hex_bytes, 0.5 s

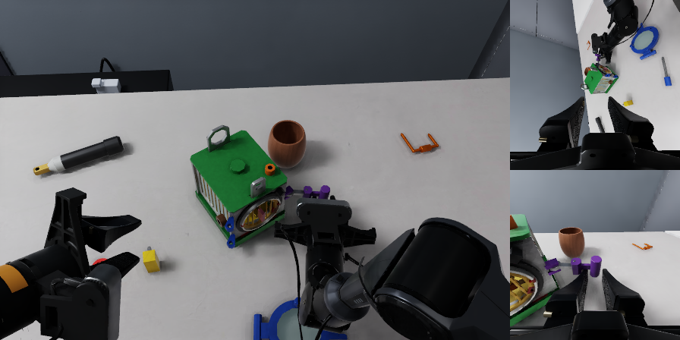R 120 667 410, 9 28 96, 100 -1 -9, 25. L -145 451 225, 51 54 66, -14 82 -56, 40. Camera 719, 0 81 59, 100 0 0

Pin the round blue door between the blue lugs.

8196A95EEA0269181EC1D6BE7DC81580E70F60B97E
